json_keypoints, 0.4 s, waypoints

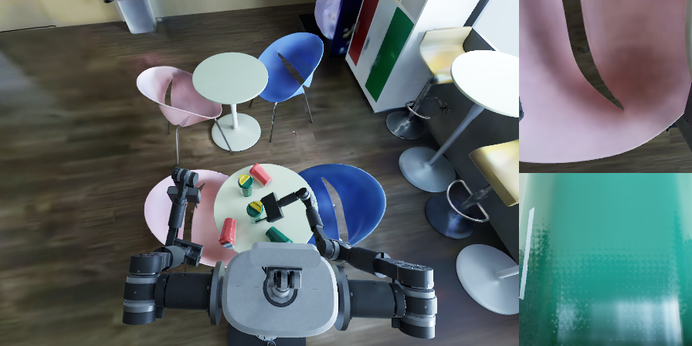R 468 90 61, -28 84 -47, -95 -32 0, 72. L 469 440 164, -4 3 -100, 0 -100 -3, 80. Camera -128 49 1456, 53 2 -85, 4 -100 0
{"right": {"points": [501.8, -10.3, 117.3, 511.4, 105.0, 61.6, 424.5, 75.8, 61.4]}, "left": {"points": [474.3, 436.3, 283.8, 468.9, 390.0, 162.4, 469.0, 490.0, 165.5]}}

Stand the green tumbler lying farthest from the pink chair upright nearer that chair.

{"right": {"points": [509.6, -17.6, 105.0, 500.5, 90.9, 48.5, 452.2, 74.8, 48.3]}, "left": {"points": [474.3, 436.5, 283.9, 469.0, 390.2, 162.5, 469.0, 490.1, 165.6]}}
